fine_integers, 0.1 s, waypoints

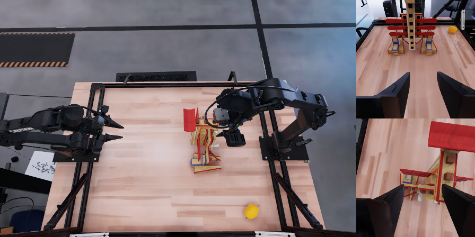R -23 -126 337, -5 45 -89, 99 12 1, 49. L -3 241 253, -2 -88 -48, -100 1 1, 37. Camera -301 15 1024, 42 0 -91, -1 -100 0
-2328,-12619,33743,-18242,-20665,-4451,4877,-282,24057,25296,15631,-15681,9068,3654

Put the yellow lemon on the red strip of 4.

-3039,-12957,34134,-18386,-20562,-4484,4900,-213,23795,24900,15769,-15864,8908,3682
